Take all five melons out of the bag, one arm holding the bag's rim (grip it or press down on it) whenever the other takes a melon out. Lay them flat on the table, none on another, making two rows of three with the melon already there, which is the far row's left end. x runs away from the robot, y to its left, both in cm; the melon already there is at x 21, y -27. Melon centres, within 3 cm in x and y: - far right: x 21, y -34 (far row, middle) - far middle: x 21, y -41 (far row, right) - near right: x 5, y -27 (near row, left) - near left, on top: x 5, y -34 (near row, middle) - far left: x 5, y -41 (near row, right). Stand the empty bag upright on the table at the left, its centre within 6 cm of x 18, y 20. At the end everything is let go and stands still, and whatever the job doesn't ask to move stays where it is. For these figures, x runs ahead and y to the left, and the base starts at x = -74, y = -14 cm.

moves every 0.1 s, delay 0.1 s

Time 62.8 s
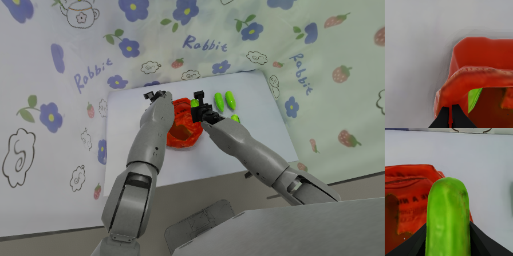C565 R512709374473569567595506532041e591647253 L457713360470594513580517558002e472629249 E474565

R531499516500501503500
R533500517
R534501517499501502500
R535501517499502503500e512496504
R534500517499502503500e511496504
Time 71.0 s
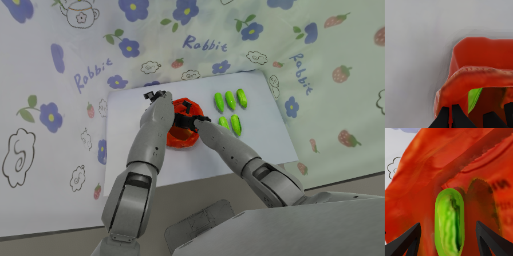C565 R472723364421549537558580518060e563645261 L457713360470594513580517558002e472629249 E474565

R495506500
R494504500499499500500
R493504500e498496510
R494503501499499499500
R499501503
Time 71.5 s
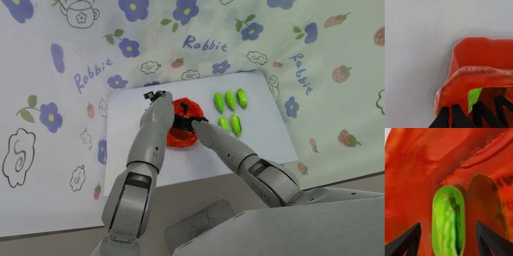C565 R468726362420550534558580518060e561644264 L457713360470594513580517558002e472629249 E474565

R504500505
R504500503
R504501502
R504501502
R504500502
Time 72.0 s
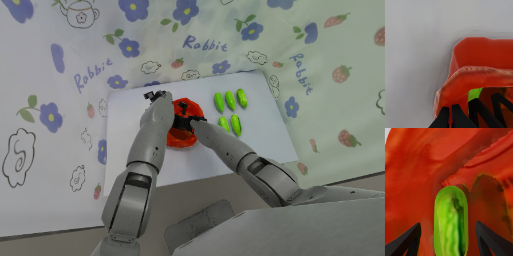C565 R468726363420550534558580518060e561643265 L457713360470594513580517558002e472629249 E474565

R503500502
R501500501
R500499500
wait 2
R493501502500500500495
R485504503500499500495
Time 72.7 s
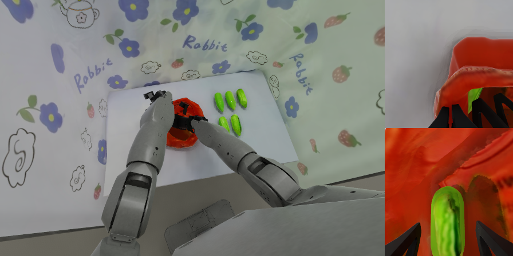C565 R469728364421551535559579517058e560643266 L457713360470594513580517558002e472629249 E474565

R486501503
R483498501
R485502500
R488506499
R490502499
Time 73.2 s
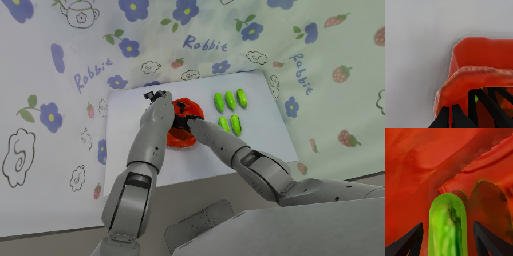C565 R464730365421551534558579517055e555640271 L457713360470594513580517558002e472629249 E474565

R490500499501499501494
R490501499501499501494
R491503498
R490502498
R490502499
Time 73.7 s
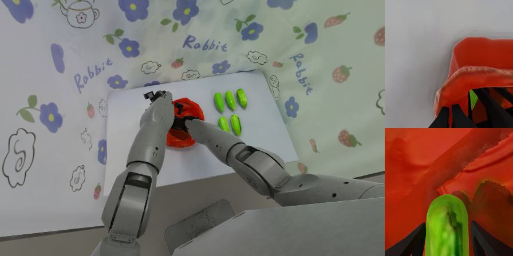C565 R462732366420550534558580517049e551638274 L457713360470594513580517558002e472629249 E474565

R492500499500500500494
R495499498500499499494
R496499496500499500488e504500501
R496499497500499500494e504500501
R498499497500499500488
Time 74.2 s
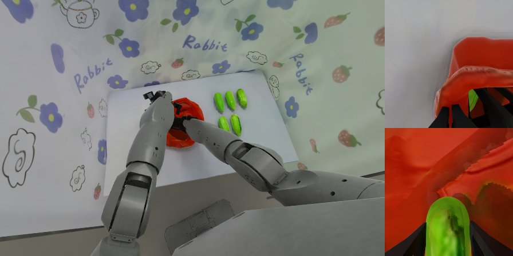C565 R460732366421550535558580518046e550637276 L456713359469594513579518558002e472629249 E474565

R498499497500499500494
R498500497500500500494
R498499498500500500494
R498498499500500500504
R498498499
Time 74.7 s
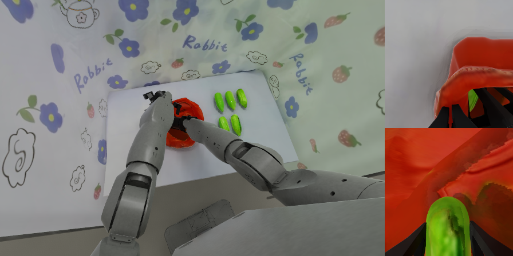C565 R460732366421551535558579518046e550637276 L456713359469594513579518558002e472629249 E474565

hold
hold
R508496499501500499500
R516492500502500498500
R528490501504501493500
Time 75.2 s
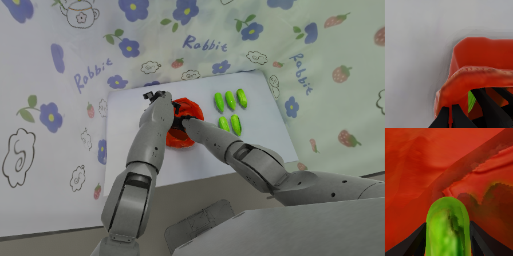C565 R459728365420549534558579520046e554639273 L456713360469594514579517558002e472629249 E474565

R540492503506502487500
R539490503509502486500
R536490503509502485500
R531489503509502484500
R529487503510502484500
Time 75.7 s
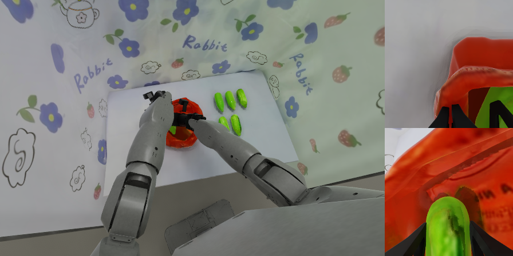C565 R476724367436563545577559526046e569645263 L456713360469594514579517558002e472629249 E474565

R527486504510501485500
R527488504509501485500
R529488505509502484500
R528486505510502484500
R526483504510502484500
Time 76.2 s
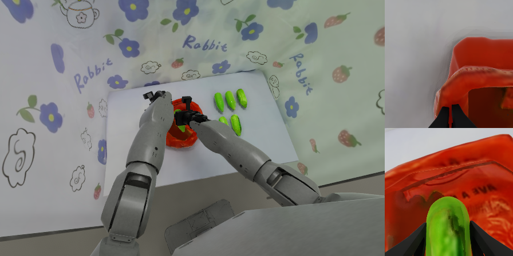C565 R487717368456569558590531531046e578647258 L456713360469594514579517558002e472629249 E474565

R526481505509502484500
R522479505507501488500
R519476506505501492500
R513485506503501496500
R507495504
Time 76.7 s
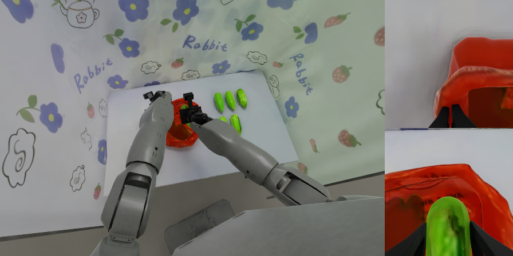C565 R495708369470569565594511532046e583647256 L456713360469594514579517558002e472629249 E474565

R505500503
R505500502
R505500503
R505500502
R503499502
R502499501
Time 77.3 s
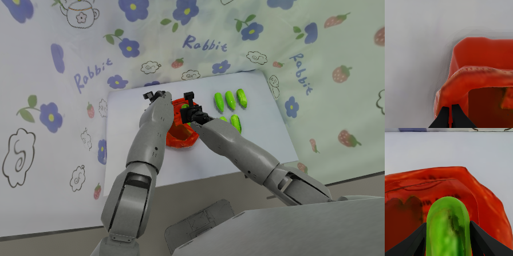C565 R496708370470570565594510532046e584647255 L456713360470594514579517558002e472629249 E474565

hold
hold
R513498501
R525498501501500500500
R536500501
R539502501501501498500
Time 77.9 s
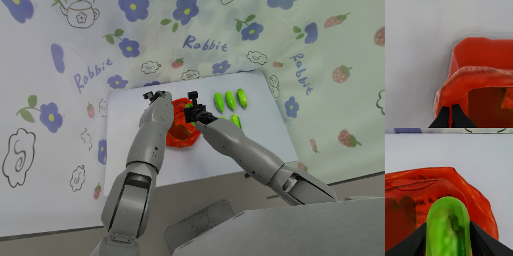C565 R504708371471569566594509532046e589647254 L456713360470594514579517558002e472629249 E474565

R537501500
R534500499500501499500
R535499499500502499500
R536500499500502498500
R535501499499501498500 Le493498501
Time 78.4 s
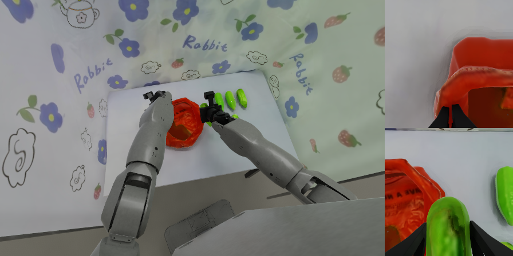C565 R523709372475569568595506529046e601646251 L456713360470594514579517558002e471629249 E474565

R535502499499501498500 Le493498501
R535501500499502497500e516496492 L499499501
R535502499499502497500e514496491 L495498500
R533503498498502497500 L492494499
R533504498498502496500 L485489500
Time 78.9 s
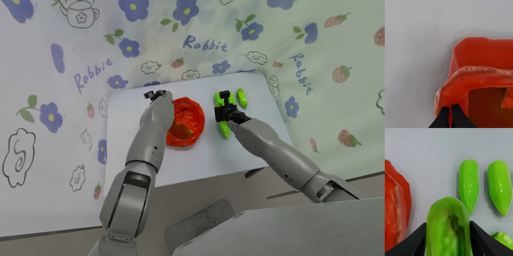C565 R541710372481571568597502526046e610644248 L457712360470595514580517558002e470628249 E474565

R535504499498502496500 L472488500500499501500
R535504500498502496500 L466491498500498501500
R535505500498503496500 L462493498500498500500
R534507499498503496500 L460493499500497500500
R533510499497503495500 L459493501
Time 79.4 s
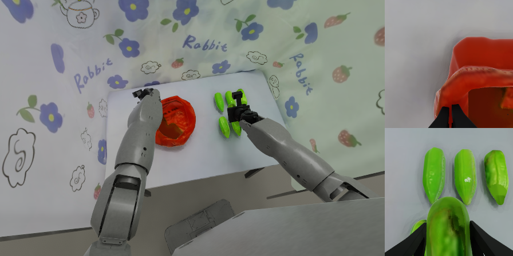C565 R558712373489573567598495521046e617642247 L441709359469594513578517560002e464628248 E474565

R535512499496503495500 L462495502500498500500
R534514499496504495500 L462498500
R533516500497504495500 L461498500500497500500
R527522499496503496500 L460499500500497501500
R524526499496502496500 L461500501
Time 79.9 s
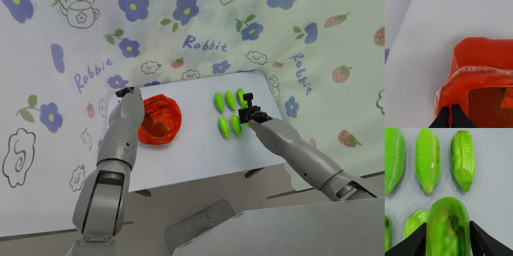C565 R575720373500578563598487516046e620641248 L423709359470595512576517563002e456624251 E474565

R513515500497501498500 L475498501
R504509503499501499500e491502503 L478499501500498501500
R498509504e489503504 L479501502
R498513502498501500500 L478503500
R497508500 L486498502
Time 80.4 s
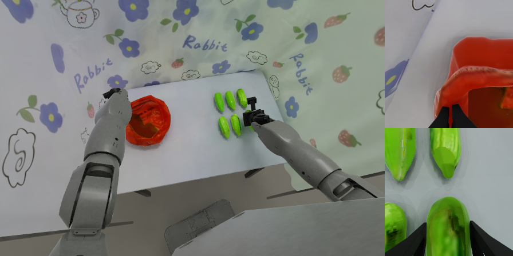C565 R581729373504580560598485514046e619641249 L411711358469595510575517564002e452619255 E474565

R496504501 L489498503501499500500
R495503501 L490501502
R495503501 L488502500
R495502501 L491501502
R495501501 L493499503500499501500
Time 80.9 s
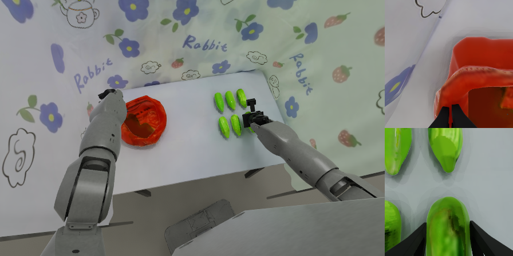C565 R581731373504581559598485514046e617641250 L406713358470595510575517565002e451616258 E474565

R495502501 L493499503
R495504501 L497500505
R495505501 L498501504
R495503501 L499501503
R495501500500500501515 L499499502501500500539
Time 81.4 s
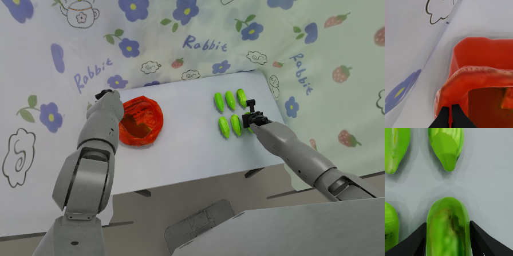C565 R581733373504580560598485514046e617641250 L402713359469594510574517565002e451612262 E474565

R495501499500500501515 L501499501500500500539
R495501499500500501510 L501500500500500500526
R496501499 L500499500500499500507
R496500499 L499497501
R496499500 L500497502
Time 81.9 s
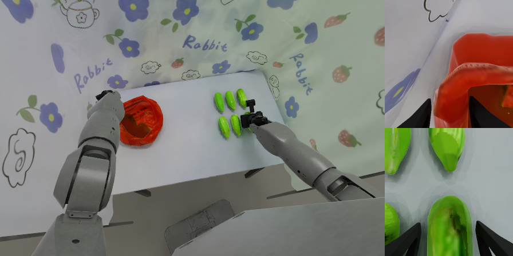C565 R580733373504580560598485514060e616642251 L403714358469595510574517565040e452611263 E474565

R497499500 L500498501
R498499501
hold
hold
hold
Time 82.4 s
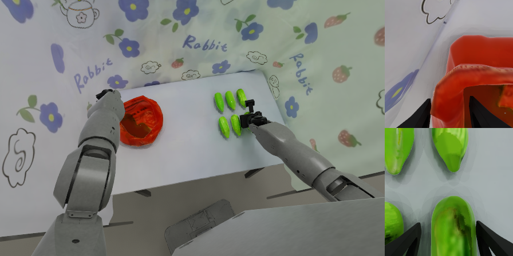C565 R580733373503580560598485514060e616642250 L403714359469595510574517565040e452612262 E474565

hold
R501489498 L501492501503501503500
R501478497 L502484501506502506500
R500469498507498500500 L505481500510503507500e482537451
R503468496513498501500 L500484492510502509500e485533452
R504471492515498501500 L500484492511502510500e488528456
R502474490516497501500 L501483495511503510500
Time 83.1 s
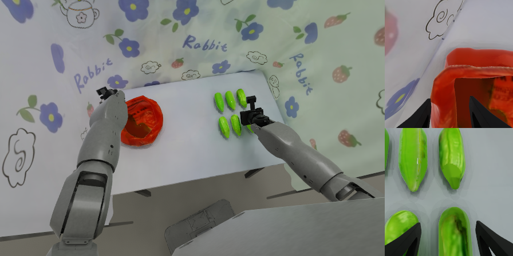C565 R577719373499570571598487514060e621640245 L405704361457586526574517566040e447624246 E474565

R502485493510498500500 L502487497508502507500
R504495496 L501490499506502505500
R504499500 L500492500505501504500
R503498501 L499492499504501504500
R503497501 L500493498504501504500
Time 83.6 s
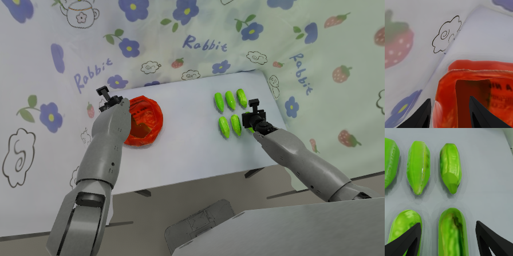C565 R577716371497564577598486515060e624639240 L406698361450578537574516566040e445629237 E474565

R503497501 L499495498503501503500e506506492
R502499501 L499498498e507505495
R501499500 L502501498
L505502499
L504500501
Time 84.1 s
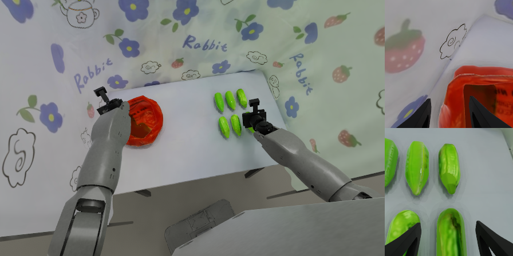C565 R578716371498563577598485515060e625639240 L404697360446575539573518567040e445631234 E474565

L503500501
L503499501
hold
hold
hold
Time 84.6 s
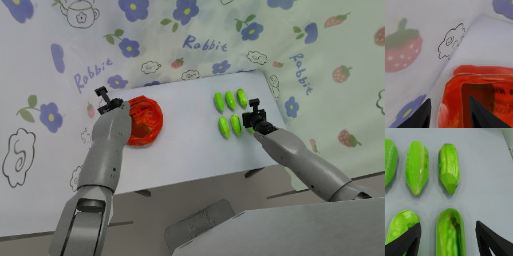C565 R578716371498563577598485515060e625639240 L405697360447575539573517566040e445631234 E474565

hold
hold
hold
hold
hold
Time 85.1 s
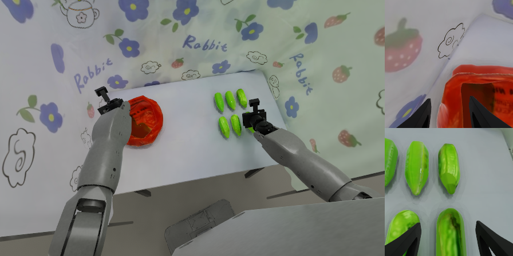C565 R578716371498563577598485515060e625639240 L405697360447575539573517566040e445631234 E474565

hold
hold
hold
hold
hold
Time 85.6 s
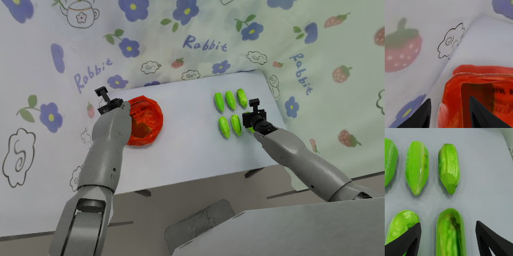C565 R578716371498563577598485515060e625639240 L405697360447575539573517566040e445631234 E474565

done
